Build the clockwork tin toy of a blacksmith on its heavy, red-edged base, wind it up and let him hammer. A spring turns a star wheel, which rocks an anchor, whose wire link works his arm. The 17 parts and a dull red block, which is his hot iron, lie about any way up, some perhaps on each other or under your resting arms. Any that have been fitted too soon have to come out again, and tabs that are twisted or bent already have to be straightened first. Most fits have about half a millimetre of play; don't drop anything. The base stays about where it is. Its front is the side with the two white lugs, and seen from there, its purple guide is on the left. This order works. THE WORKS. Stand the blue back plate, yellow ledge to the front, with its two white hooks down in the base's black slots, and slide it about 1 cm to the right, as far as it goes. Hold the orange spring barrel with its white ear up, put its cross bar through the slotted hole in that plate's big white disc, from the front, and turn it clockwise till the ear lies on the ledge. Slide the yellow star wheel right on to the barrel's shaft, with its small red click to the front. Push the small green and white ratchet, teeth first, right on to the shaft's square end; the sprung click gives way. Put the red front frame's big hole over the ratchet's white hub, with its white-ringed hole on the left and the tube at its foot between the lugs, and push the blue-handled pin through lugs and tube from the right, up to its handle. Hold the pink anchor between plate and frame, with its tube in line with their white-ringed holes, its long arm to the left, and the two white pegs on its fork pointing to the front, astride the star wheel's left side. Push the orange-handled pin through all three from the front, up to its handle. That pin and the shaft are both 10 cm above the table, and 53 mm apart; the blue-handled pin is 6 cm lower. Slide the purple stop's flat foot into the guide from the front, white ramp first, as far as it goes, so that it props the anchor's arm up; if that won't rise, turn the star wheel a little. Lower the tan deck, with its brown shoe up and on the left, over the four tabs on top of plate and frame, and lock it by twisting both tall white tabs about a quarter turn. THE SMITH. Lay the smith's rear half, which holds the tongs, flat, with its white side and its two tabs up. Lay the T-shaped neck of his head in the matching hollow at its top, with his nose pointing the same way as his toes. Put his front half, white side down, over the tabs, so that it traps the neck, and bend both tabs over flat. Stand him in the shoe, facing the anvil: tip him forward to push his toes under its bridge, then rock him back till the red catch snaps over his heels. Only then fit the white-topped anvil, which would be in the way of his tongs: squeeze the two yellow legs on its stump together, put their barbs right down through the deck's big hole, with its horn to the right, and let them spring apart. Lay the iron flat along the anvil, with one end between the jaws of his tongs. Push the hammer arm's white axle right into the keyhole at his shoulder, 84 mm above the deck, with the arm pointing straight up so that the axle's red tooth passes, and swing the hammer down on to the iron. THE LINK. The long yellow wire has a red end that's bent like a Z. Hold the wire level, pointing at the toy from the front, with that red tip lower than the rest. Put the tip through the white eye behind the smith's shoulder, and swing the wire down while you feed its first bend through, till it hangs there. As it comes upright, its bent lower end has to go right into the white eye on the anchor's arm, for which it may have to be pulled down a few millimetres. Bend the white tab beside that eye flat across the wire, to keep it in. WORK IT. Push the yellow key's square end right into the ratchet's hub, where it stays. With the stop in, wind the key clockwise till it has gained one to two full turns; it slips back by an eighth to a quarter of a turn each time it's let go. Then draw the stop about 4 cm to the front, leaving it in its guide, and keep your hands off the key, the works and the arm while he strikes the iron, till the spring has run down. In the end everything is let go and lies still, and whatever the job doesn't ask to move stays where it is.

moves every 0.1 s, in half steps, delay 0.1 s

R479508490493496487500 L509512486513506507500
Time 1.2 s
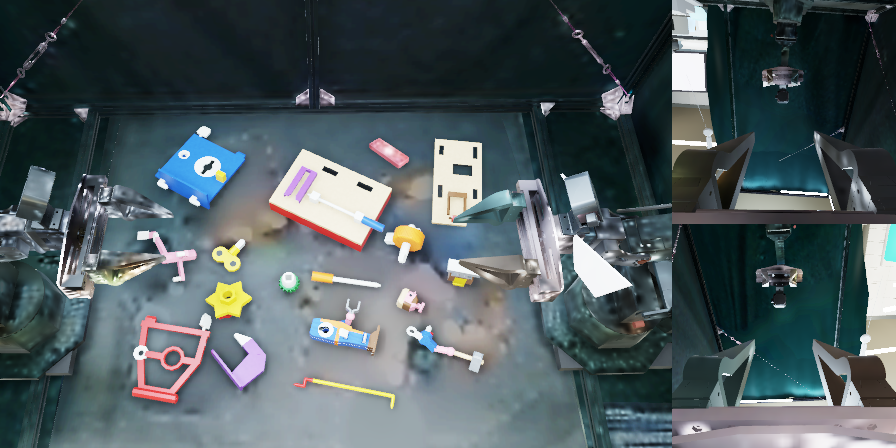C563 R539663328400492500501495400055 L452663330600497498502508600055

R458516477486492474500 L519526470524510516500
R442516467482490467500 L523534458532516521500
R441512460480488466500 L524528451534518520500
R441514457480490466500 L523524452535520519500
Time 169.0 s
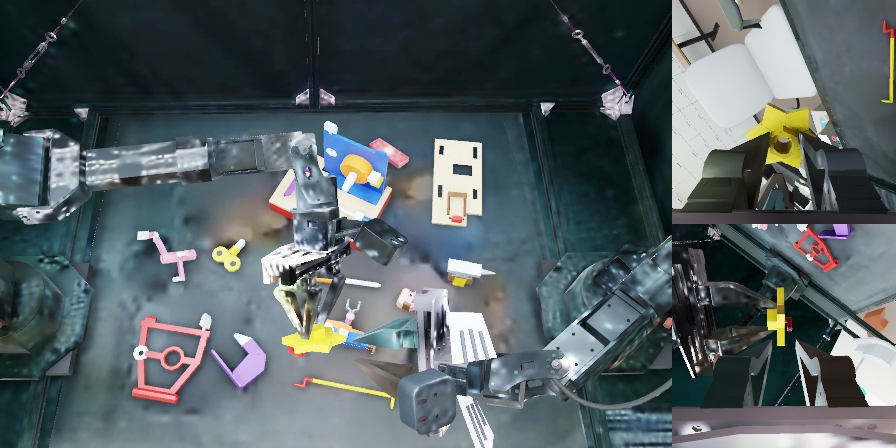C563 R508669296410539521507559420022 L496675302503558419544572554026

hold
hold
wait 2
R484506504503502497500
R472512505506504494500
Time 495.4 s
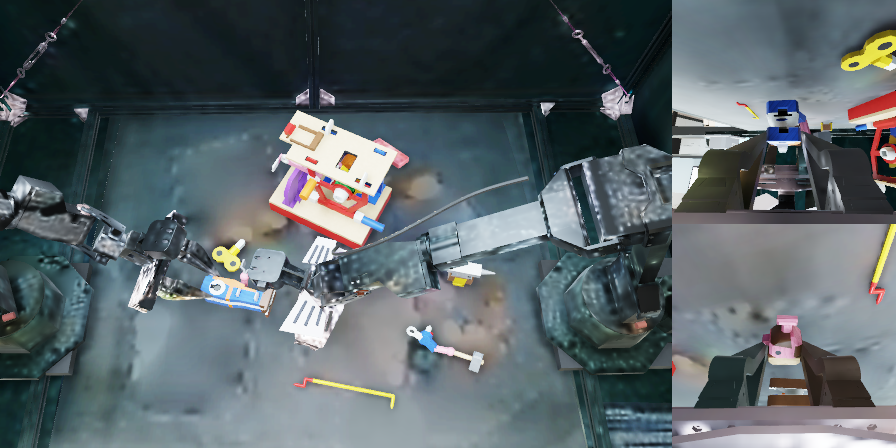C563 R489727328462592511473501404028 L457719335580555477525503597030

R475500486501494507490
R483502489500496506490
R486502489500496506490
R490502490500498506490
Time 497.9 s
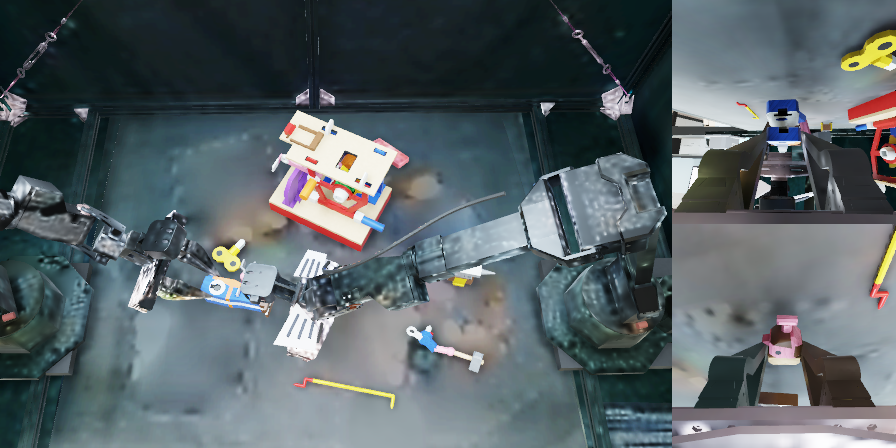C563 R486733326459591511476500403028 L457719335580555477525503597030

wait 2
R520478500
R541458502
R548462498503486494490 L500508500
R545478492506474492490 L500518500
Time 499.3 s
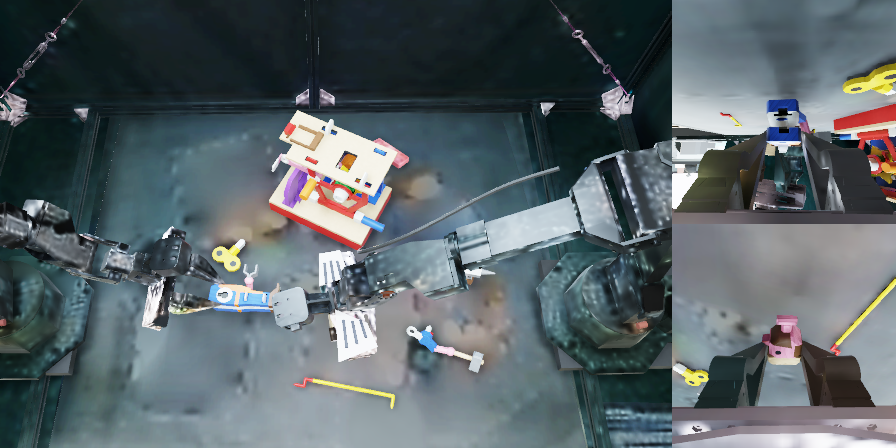C563 R502725322469595501524509403028 L459726333583555493507501600030

R533504482500462489490 L500518489496456501490
R534506483500462489490 L499514493497454503490
R533504482500460489490 L503506492499454501490
R533502482499460490490 L507500490497454500490
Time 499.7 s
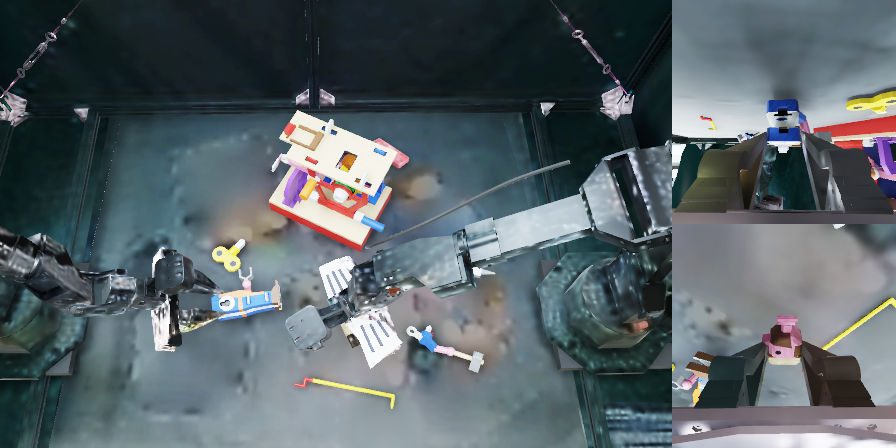C563 R507725319475597495549508413028 L459729331582556514482502598030

R534502480497460491490 L510500490497454500490
R533502479497460491490 L511500489497454500490
R533502479497460491490 L513498487499454499490
R531504478496460493490 L513498487499454499490
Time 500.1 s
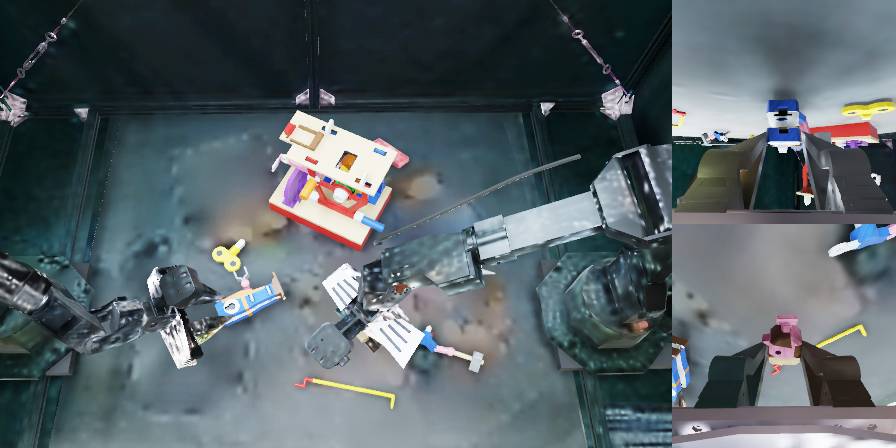C563 R512723316480597489570506429028 L461729330574556536455502589030

R533504476494460494490 L514498489499456499490
R533502476494460494490 L514498489500456500490
R533502476494460494490 L514496489501456499490
R533502476492460494490 L516496487500456497490
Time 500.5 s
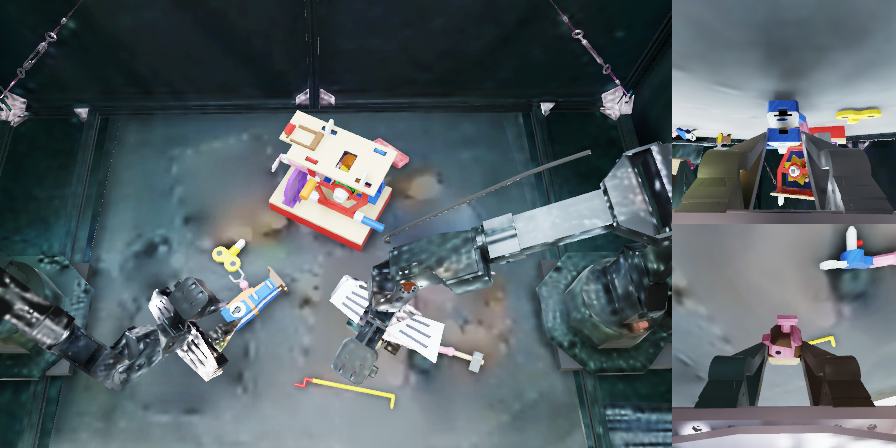C563 R517722313485597482587504450028 L464729328561556555432502574030

R533502476492460494490 L516496487499458499490
R531500475492462497490 L518496487500458500490
R531500475492462497490 L520494489500458500490
R533500473489460497490 L520494492501458499490
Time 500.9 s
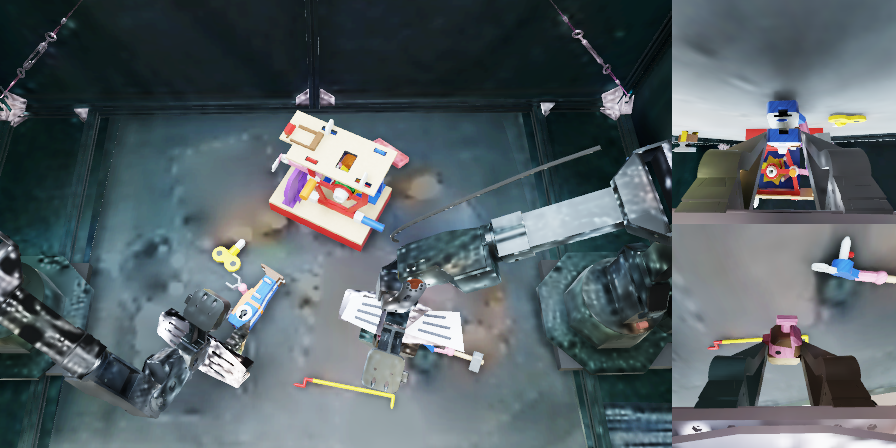C563 R522721310490596476597503474028 L467730327544556570415501553030

R531500475489460497490 L521494493500458497490
R530500476490464499490 L520492497500460497490
R521504482492476497490 L516492502500470497490
R516506487494488494490 L516490502501472499490
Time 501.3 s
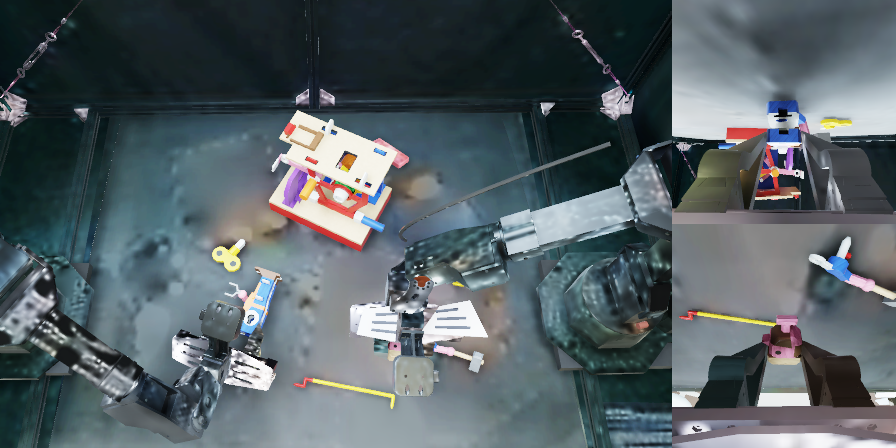C563 R526719306495595469600504498028 L470730325526556579405502531030

R511510492497496494490 L517490500500470500490
R507510493497500494490 L517488503500472497490
R506510494 L517490503500472497490
R507510496497500494490 L520490503500470497490
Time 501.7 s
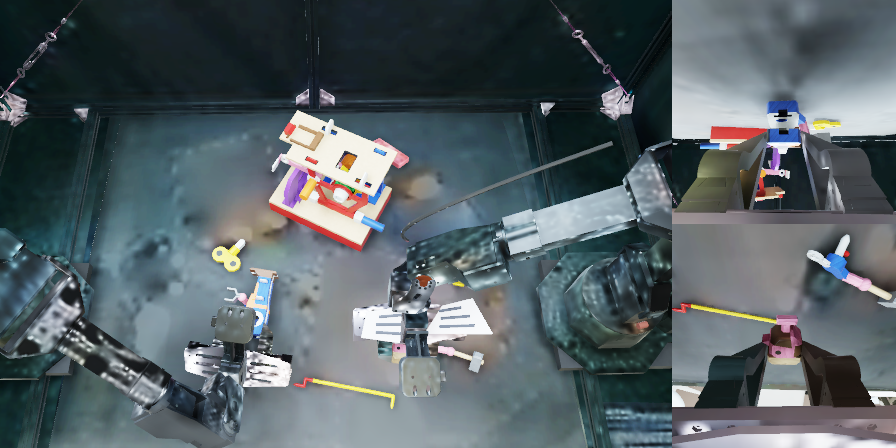C563 R527719306496595468600504501028 L472730324512556582401501514030

R506510494 L517490503500472497490
R504510499 L513488504500484497490
R503510497 L510488504500494497490
R503508497 L508488503
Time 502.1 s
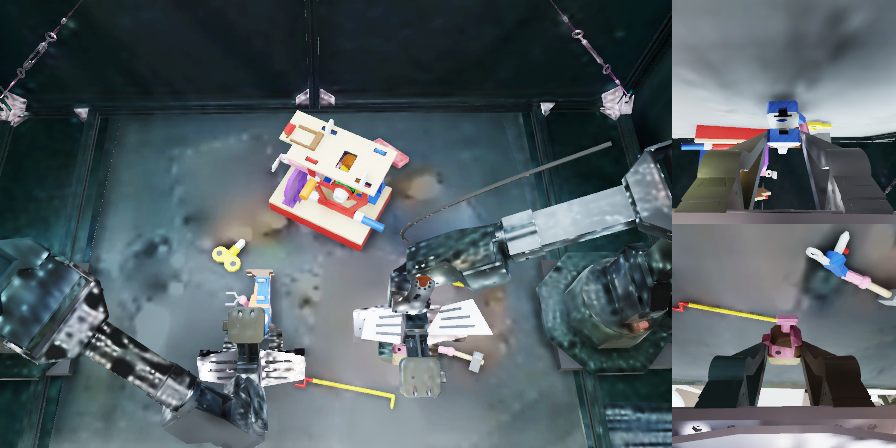C563 R527719305497594467600503501028 L473730324500556583400501500030

R503506500 L507488504
L507488504
L507488504
L507488504
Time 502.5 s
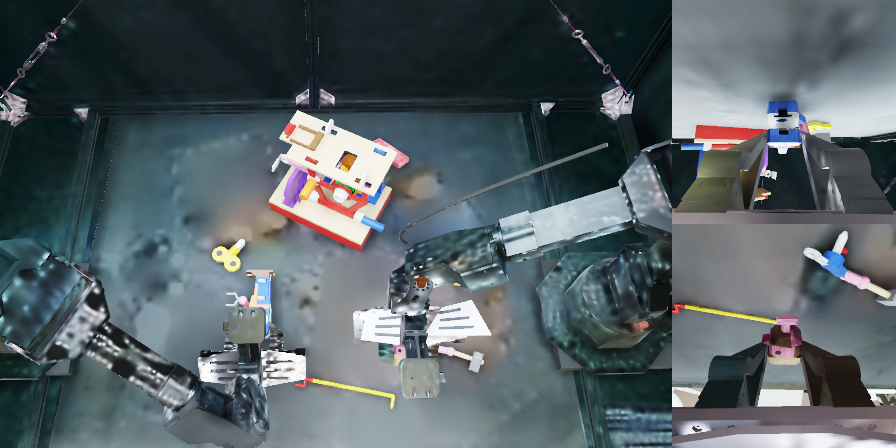C563 R528720305498594467600502501028 L473730324500556583400501499030

L506488503
L504490501
L504492499
L501494499
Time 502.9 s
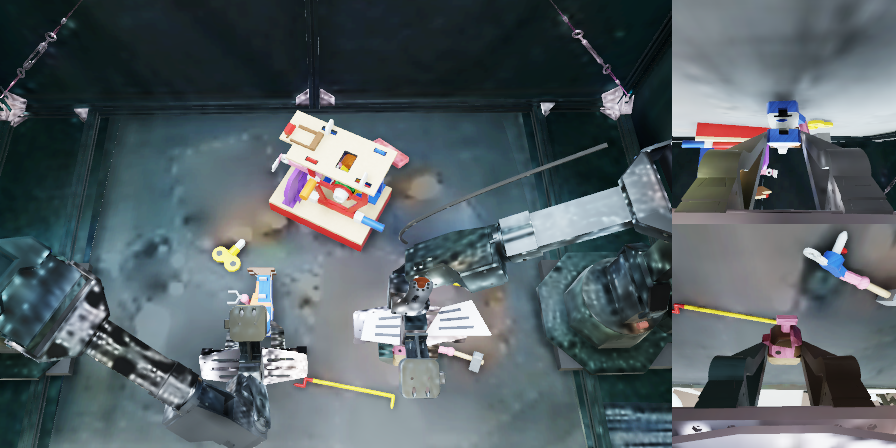C563 R528720305498594467600502501028 L474729325500556583400501499030

hold
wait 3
L500508500
L500514500
L500520500
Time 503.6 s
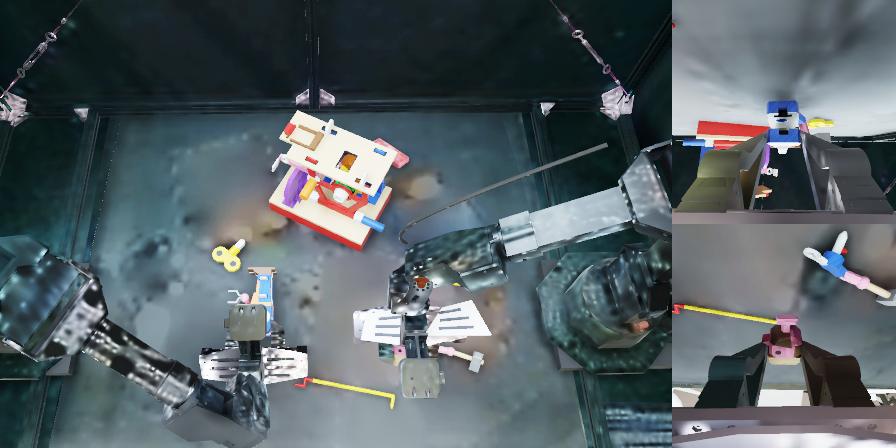C563 R528720305498594467600502501028 L474729325501556583400502500030

L499524501
L499526501
L499526501
L496526501
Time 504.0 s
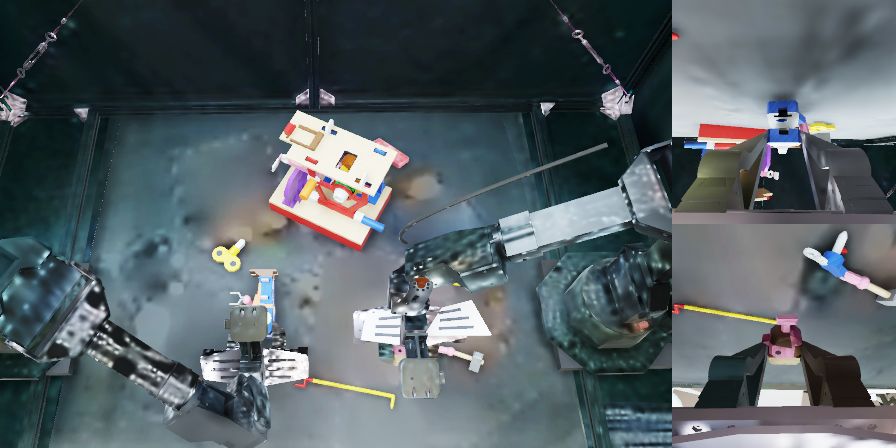C563 R528720305498594467600502501028 L475731325501557582400503500030

L496526501
L496524501
L496524501
L496524501
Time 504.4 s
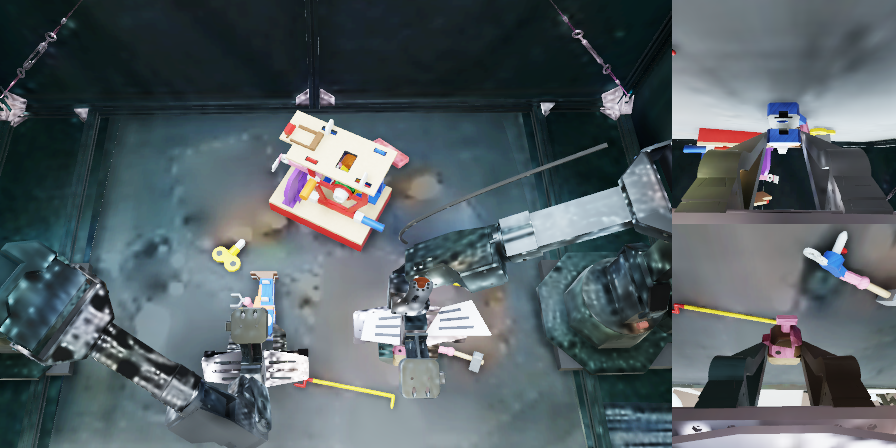C563 R528720305498594467600502501028 L475733325501557582400503500030

L496524501
L496520501
L496518501
L496516501
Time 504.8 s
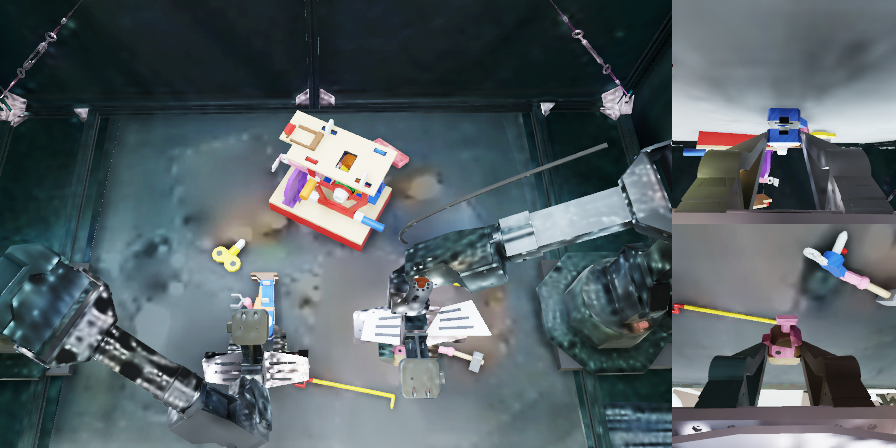C563 R528720305498594467600502501028 L475734325501556583400503500030

L496514501
L496512501
L496514501
L496510501
L499506501
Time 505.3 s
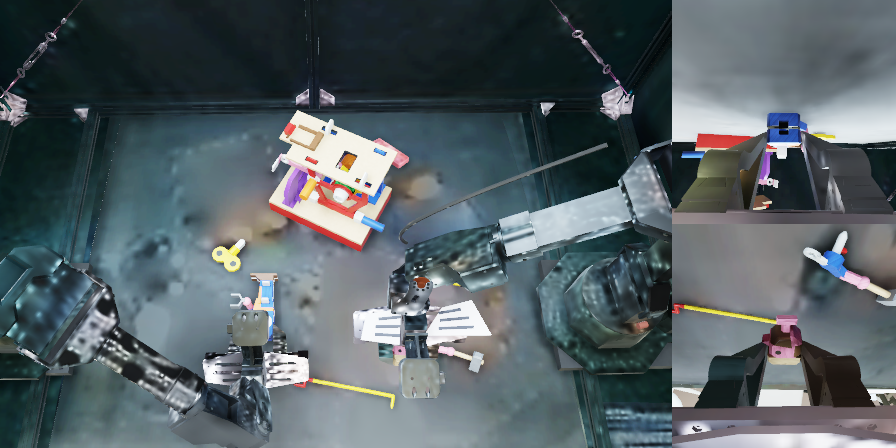C563 R528720305498594467600502501028 L474735325501556583400502500030

hold
L499504501
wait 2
L500502500500500500514
L499500499500500500510
L499500499500500500509
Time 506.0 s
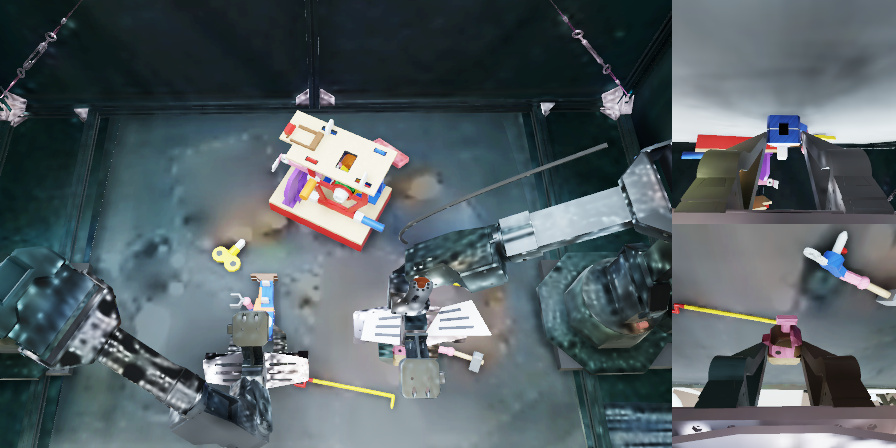C563 R528720305498594467600502501028 L474736325501556583400502500035

hold
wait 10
L499472482
L502446462
L506424427
